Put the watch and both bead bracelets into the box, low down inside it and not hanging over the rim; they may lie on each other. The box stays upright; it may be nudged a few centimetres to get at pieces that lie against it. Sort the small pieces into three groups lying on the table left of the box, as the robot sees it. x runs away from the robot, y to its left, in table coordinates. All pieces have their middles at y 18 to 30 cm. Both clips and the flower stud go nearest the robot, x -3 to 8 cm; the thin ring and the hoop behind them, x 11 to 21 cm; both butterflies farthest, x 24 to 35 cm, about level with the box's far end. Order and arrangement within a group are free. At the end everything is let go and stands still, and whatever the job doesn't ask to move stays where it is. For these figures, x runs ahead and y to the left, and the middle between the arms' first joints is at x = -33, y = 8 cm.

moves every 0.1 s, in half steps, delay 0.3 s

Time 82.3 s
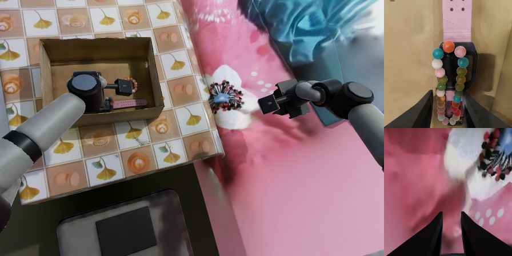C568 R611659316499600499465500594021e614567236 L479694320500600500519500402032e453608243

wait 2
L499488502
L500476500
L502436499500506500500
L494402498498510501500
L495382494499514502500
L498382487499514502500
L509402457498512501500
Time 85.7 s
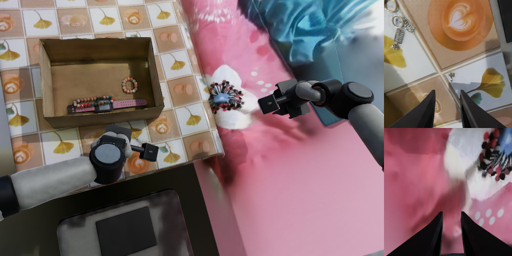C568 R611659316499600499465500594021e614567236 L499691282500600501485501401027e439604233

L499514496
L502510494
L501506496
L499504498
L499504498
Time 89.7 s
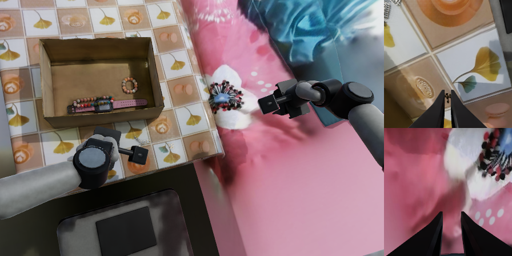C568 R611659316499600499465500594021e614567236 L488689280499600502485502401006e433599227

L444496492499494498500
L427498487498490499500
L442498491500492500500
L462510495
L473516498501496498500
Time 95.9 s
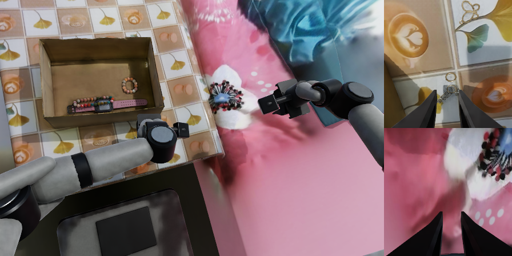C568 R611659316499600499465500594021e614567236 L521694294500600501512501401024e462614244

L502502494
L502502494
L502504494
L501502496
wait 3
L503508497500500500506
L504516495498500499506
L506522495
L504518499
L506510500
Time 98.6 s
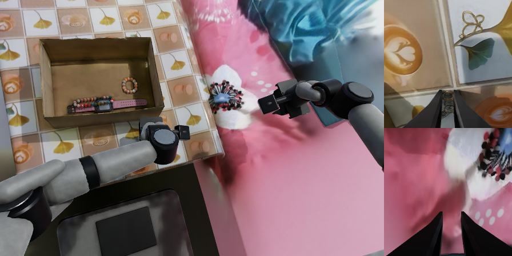C568 R611659316499600499465500594021e614567236 L523699294500600501512501401012e465618244

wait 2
L498490499
L498478499
L477456481
L445440467
L420462468
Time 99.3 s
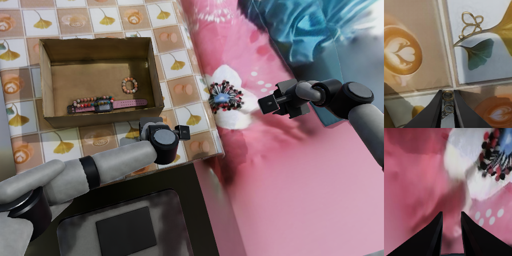C568 R611659316499600499465500594021e614567236 L524698293500600501512501401012e463617243

L411486476
L414498479
L450498487
L450496492502504501500
L443494489506512500500
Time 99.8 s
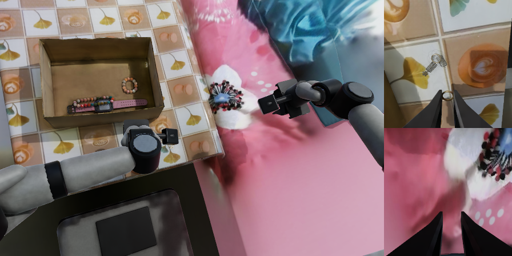C568 R611659316499600499465500594021e614567236 L509690286500600500512500401012e450611239

L431496488506510500500
L422502488508516500500
L426498489513526500500
L442496493512520501500
L437496496512518501500
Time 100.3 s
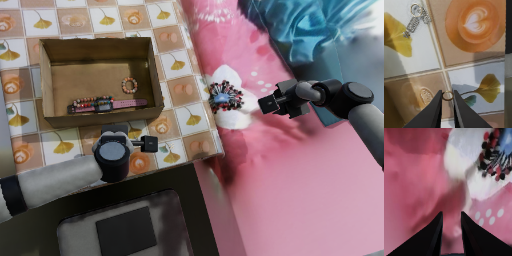C568 R611659316499600499465500594021e614567236 L496690282502600502502502400012e438606231

L439492495515528498500
L446494492511520499500
L433498493510518501500
L437494494515528498500
L444496492511518499500
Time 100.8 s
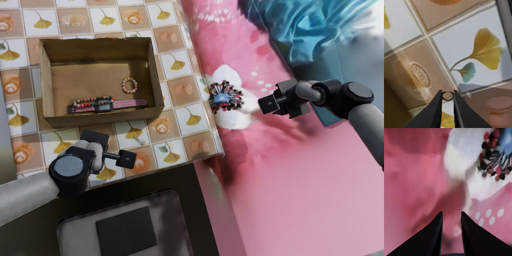C568 R611659316499600499465500594021e614567236 L481690279503599510482511402012e427598219

L435496493510516501500
L436494498515528498500
L440496497513520500500
L428498504510516501500
L436494510513526498500
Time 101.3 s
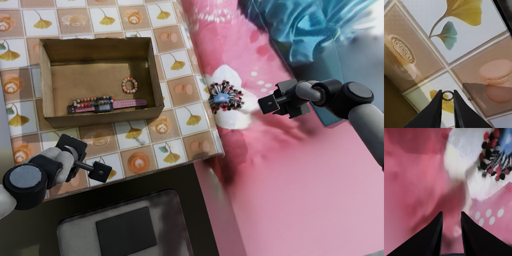C568 R611659316499600499465500594021e614567236 L471690276510598519459521411012e422591209

L445492511511518499500
L432492524512516501500
L440492534515528498500
L451494531513520500500
L458496538508510500500
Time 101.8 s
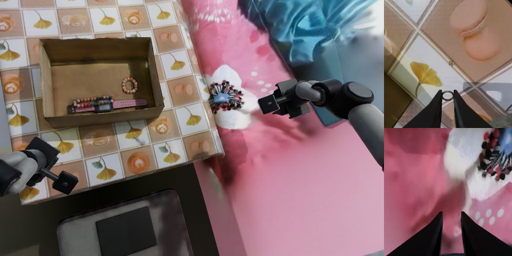C568 R611659316499600499465500594021e614567236 L456690276514596523445527421012e419586203

L468494551507512496500
L460492559509510498500
L468496559505506497500
L479502563
L480502569
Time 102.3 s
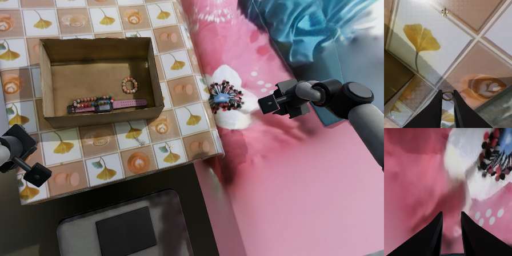C568 R611659316499600499465500594021e614567236 L442689287516594529435532431012e420588207

L491500545
L501512534
L502520530
L501520532
L506514529
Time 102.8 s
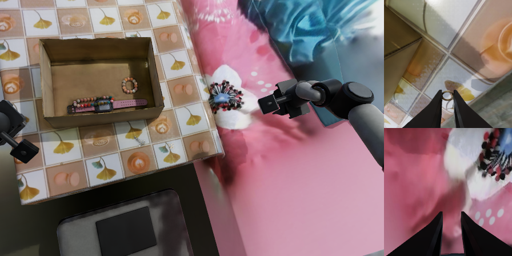C568 R611659316499600499465500594021e614567236 L437690299518594529434533433012e423593215

L505510524
L503508518
L502506515
L502504513
L503504509
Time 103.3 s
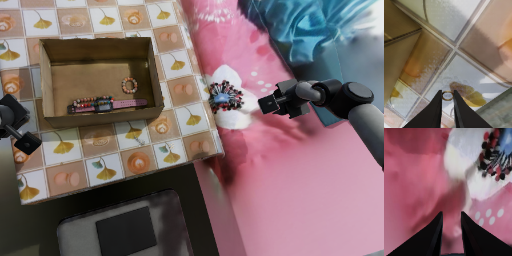C568 R611659316499600499465500594021e614567236 L437694304518594528434533432012e426598220

L505506506
L503506505
L503506505
L504502507502500499514
L504498507502500499512
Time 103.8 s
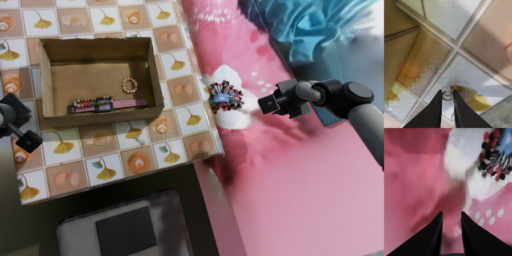C568 R611659316499600499465500594021e614567236 L437696305518594528434532432012e427600221

L504496507502500499508
L502496507
L502496507
L500496506
hold
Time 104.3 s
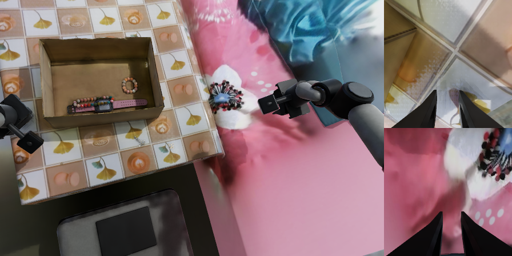C568 R611659316499600499465500594021e614567236 L437697305518594528434532432024e427600222

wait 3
L500486500
L500476500
L508466473
L504460445
L498468437
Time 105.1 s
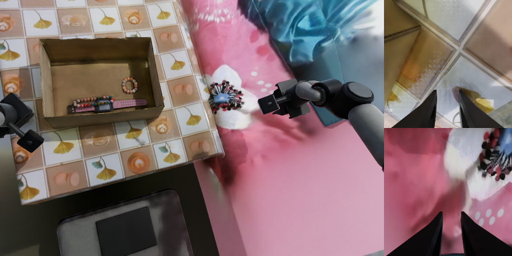C568 R611659316499600499465500594021e614567236 L438696306519594529434534433024e426599220

L500482437
L517490434
L532496426
L517498451
L518496459496486501500
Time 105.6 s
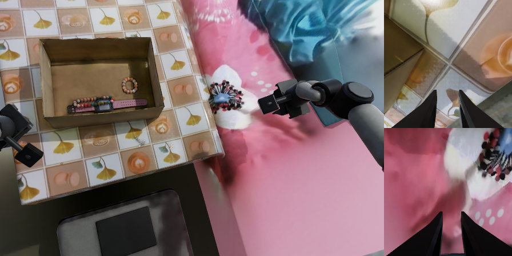C568 R611659316499600499465500594021e614567236 L443689293519594529433534434024e421591211

L536494456494476500500
L541500454490484499500
L537500465489478501500
L541500468486464504500
L572500467482462499505
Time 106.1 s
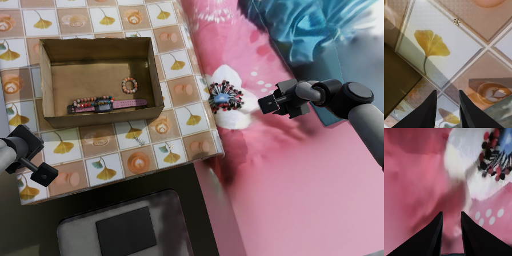C568 R611659316499600499465500594021e614567236 L452689281518594528440533427024e419587204

L576502476482464499505
L575500493484464499500
L581502495484466499500
L584504498482466499500
L585502502482466497500
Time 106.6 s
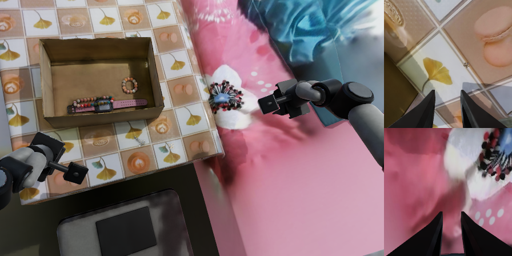C568 R611659316499600499465500594021e614567236 L463688279506597523468523408028e421589207

L585500508484466497500
L586502507482464497500
L586504505482464497500
L579504507482464499500
L582504505484470497500
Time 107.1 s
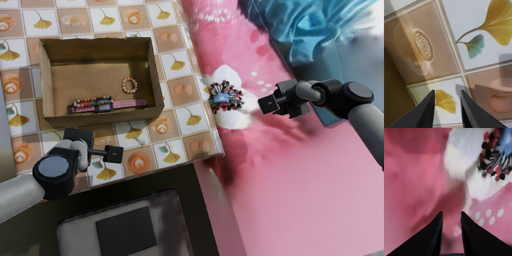C568 R611659316499600499465500594021e614567236 L481688282501599512500512401028e428600221

L588502507487476496500
L565502500488486497500
L562502502492494498500
L563504506494498498500
L572504509
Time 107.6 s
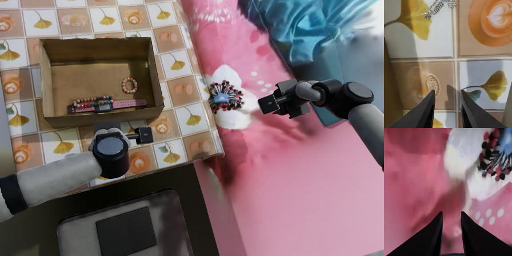C568 R611659316499600499465500594021e614567236 L499688286500600503524503403028e442610234

L563500504
L543508504
L532516505
L524518505
L526512504
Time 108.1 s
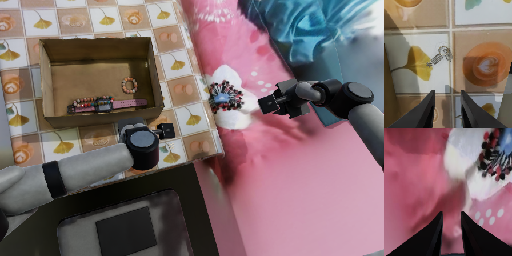C568 R611659316499600499465500594021e614567236 L511689289500600502525502403028e453614240

L522510502
L519510499
L515508498
L513506498e512492508
L511506499e512490508
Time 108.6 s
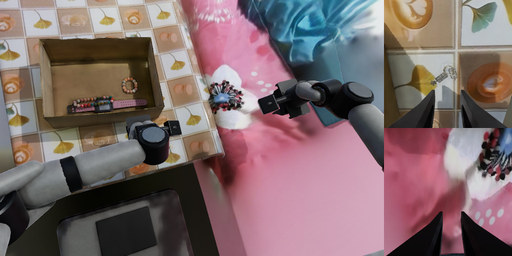C568 R611659316499600499465500594021e614567236 L515692292500600502526502403028e458616243

L510506501
L509502505
L508504500
L505502497
L501502496
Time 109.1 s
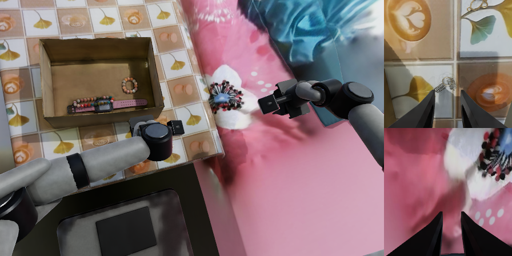C568 R611659316499600499465500594021e614567236 L518694292501600500526500403028e461615244

hold
L501502496
hold
hold
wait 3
L500508500
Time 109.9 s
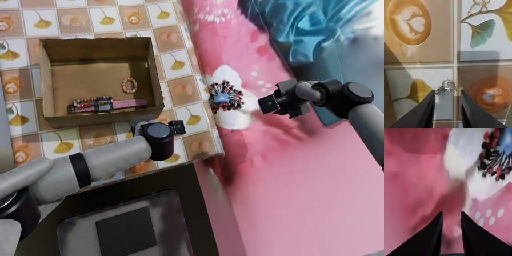C568 R611659316499600499465500594021e614567236 L518694292501600500525500403028e462616244

L500514500
L500516500
L501514498
L502512501
L502510501
L500512500
L500512500
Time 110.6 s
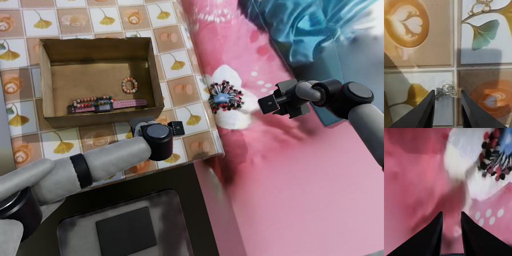C568 R611659316499600499465500594021e614567236 L518697293500600500525500403028e462617244

L500510500
L500504500499500502495
L502502501499500502495e505490506
L500500500502500501492
L501500498500500500492
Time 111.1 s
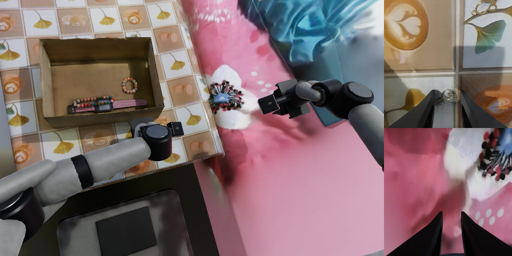C568 R611659316499600499465500594021e614567236 L518699292500600500525500403026e463618243

L499500498500500500492
L499500498498500499494
L501500498498500499495
L501500498498500499495
L501500498500500500495
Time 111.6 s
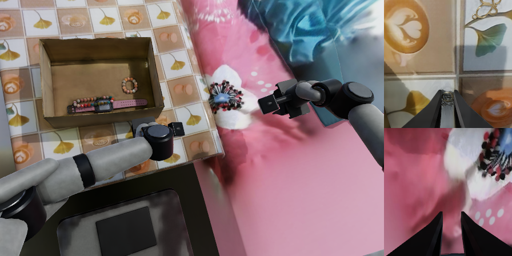C568 R611659316499600499465500594021e614567236 L519699293500600501525501403012e464617244

L501502498500500500495
L501490498500500500506
L500476500
L473456484503512497500
L444444469508522494500
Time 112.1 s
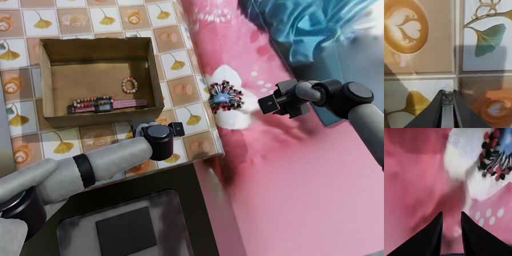C568 R611659316499600499465500594021e614567236 L519699292500600500525500403011e461616243

L415466469507522496500
L406488479507518498500
L411496482507516498500
L447496490506510500500
L447496497509510498500
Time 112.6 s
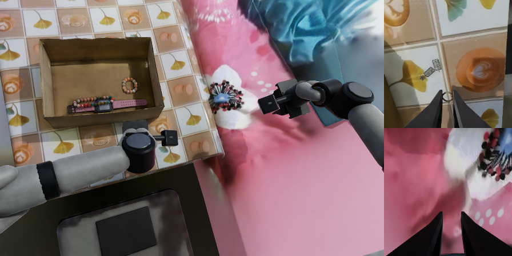C568 R611659316499600499465500594021e614567236 L509690286506600504509503400011e447609238

L441494495509516497500
L415496490509516497500
L436500498508508500500
L445496494509510498500
L447494490509516497500
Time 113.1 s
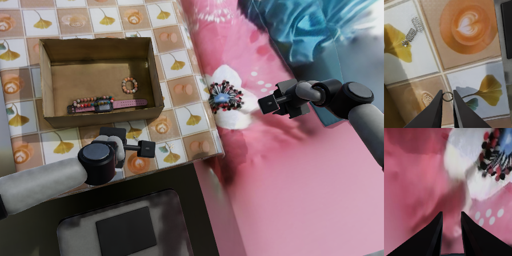C568 R611659316499600499465500594021e614567236 L494690282510599507496507400011e434601228

L418496488509516497500
L438498498506508500500
L445498496506510500500
L442496493509516497500
L416498488509516497500
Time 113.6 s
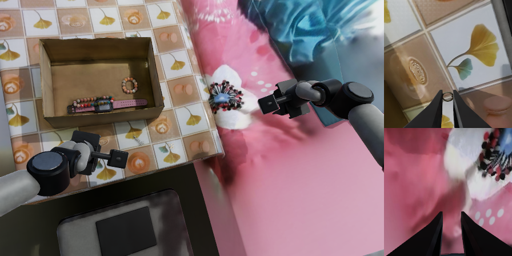C568 R611659316499600499465500594021e614567236 L480690278514599509486511402011e425593217

L435500495506508502500
L441498503506508500500
L442496506509516497500
L415498506511516497500
L406498520511514499500
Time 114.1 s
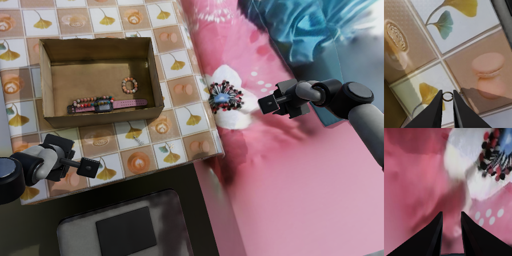C568 R611659316499600499465500594021e614567236 L469690275520597511473516405011e421588208

L424496532510518495500
L430498540510518495500
L445504546507518496500
L462506560508518494500
L476502568508518494500
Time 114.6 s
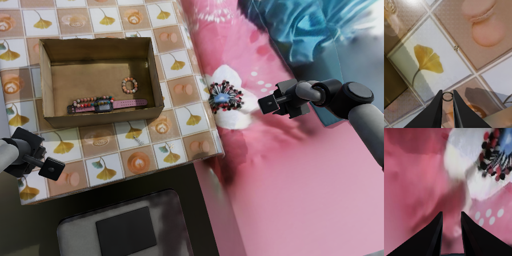C568 R611659316499600499465500594021e614567236 L449688280525596514459524412011e420587206

L489504545506512495500
L499516531502506499500
L504524528
L504524530
L505518526
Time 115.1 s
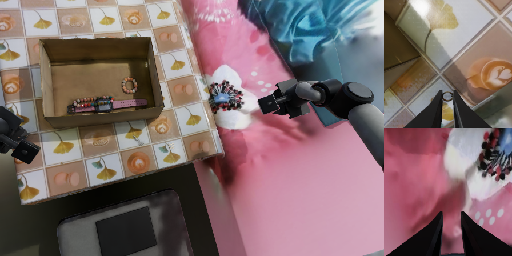C568 R611659316499600499465500594021e614567236 L441690291529594515450529418011e422593213

L503516520501502498500
L499514516
L500512513
L501508511
L502508507
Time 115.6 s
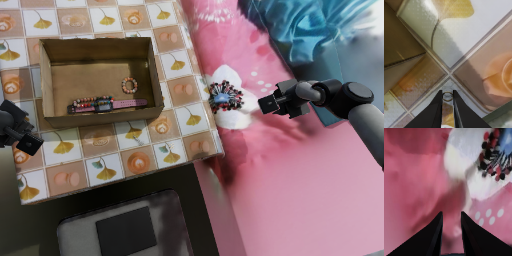C568 R611659316499600499465500594021e614567236 L441694297531594516450530418011e424598218

L499510504
L500512500
L502512501
L501506502502502501514
L501502504502502501512
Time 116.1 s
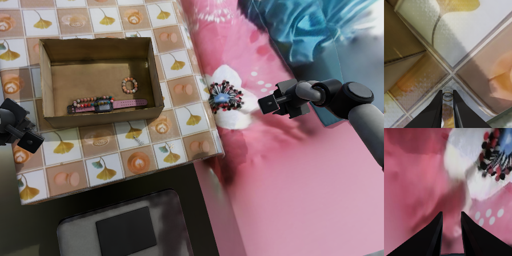C568 R611659316499600499465500594021e614567236 L441696298530594515450529418011e425600220

L500498506502500499508
L502498509
L502498507
L503500505
L503500503
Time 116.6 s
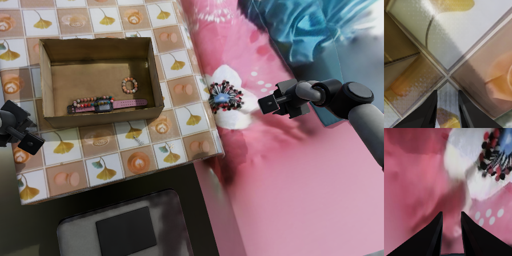C568 R611659316499600499465500594021e614567236 L440697297530594514449529419023e426601220

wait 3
L499488502
L499476502
L506460466
L504448430
L509464419
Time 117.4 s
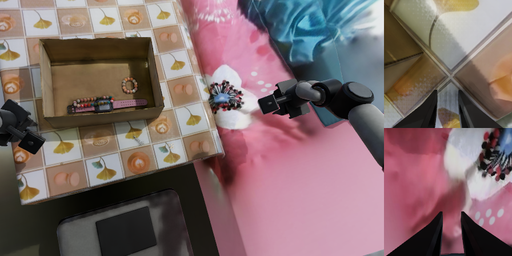C568 R611659316499600499465500594021e614567236 L442696298532594516450531419023e425599218

L513484433
L533494437
L527496458
L532494476498502508500
L544494486495504515500
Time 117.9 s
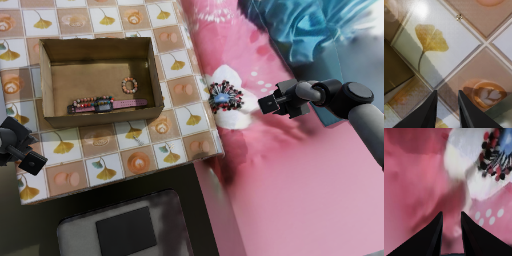C568 R611659316499600499465500594021e614567236 L449690282531594515448530420023e420590208

L574496476494510515500
L553498484495508509500
L545498497495506511500
L552500507493506517500
L577498508493510517500
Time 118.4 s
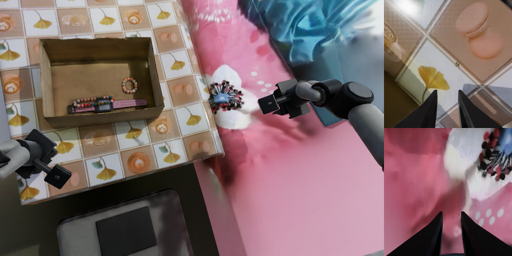C568 R611659316499600499465500594021e614567236 L462689277526596512444525421023e421587208

L563496504495510509500
L550498506495508511500
L549502512494508515500
L572502517494510515500e529528550
L553500511495508511500e521522535
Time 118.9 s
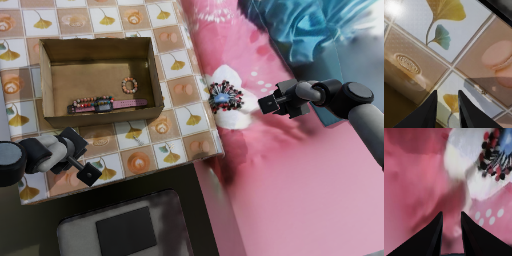C568 R611659316499600499465500594021e614567236 L474689280515599507438515423023e424590216

L550498513495506511500
L557502511494508515500
L575502516494510515500
L554502508495508511500
L547504510496502505500
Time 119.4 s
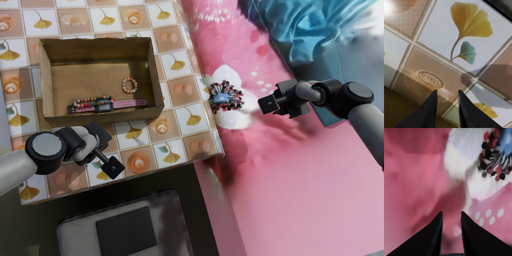C568 R611659316499600499465500594021e614567236 L487689285504600503432505427023e431594225

L550508515
L560508516
L553502511
L534508512
L521516514
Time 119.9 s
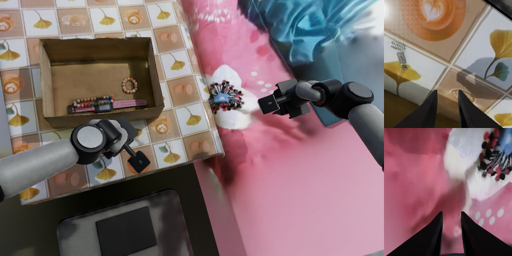C568 R611659316499600499465500594021e614567236 L503689289501600501430501429023e439599234

L515518513
L519512508
L515510506
L508508507
L505508504
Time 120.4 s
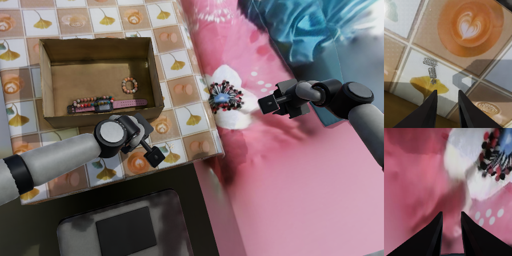C568 R611659316499600499465500594021e614567236 L510692292501600501430502429023e446603239

L504506501
L504506501
L504506501
L503506503
L502504501
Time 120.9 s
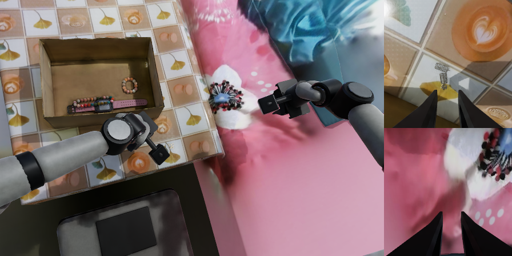C568 R611659316499600499465500594021e614567236 L513693294501600501430502429023e448605240

hold
L497502497
L495502496
L493502496
L496502499
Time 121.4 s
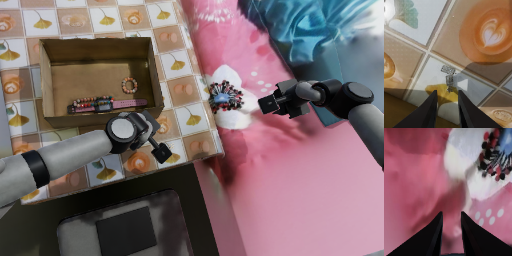C568 R611659316499600499465500594021e614567236 L514694295501600502430502429023e450606241

hold
hold
hold
hold
L503506497499498502500
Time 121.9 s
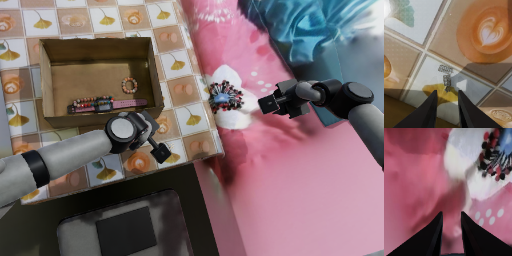C568 R611659316499600499465500594021e614567236 L513694295500600501430500428023e450606241

L503514497
L506520495500496500500
L502522494
L502520494500496500500
L502518501
L503518503
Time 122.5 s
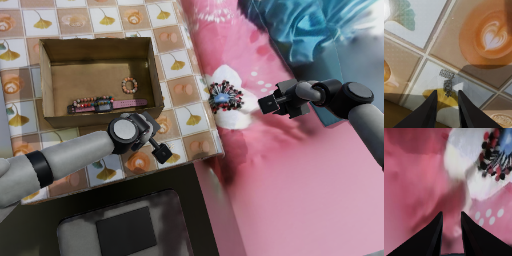C568 R611659316499600499465500594021e614567236 L514697294499600500431499427023e451607241

L502520501
L502518499502500499495
L503512497502500499495
L501510496500500500492
L498510493498500499493
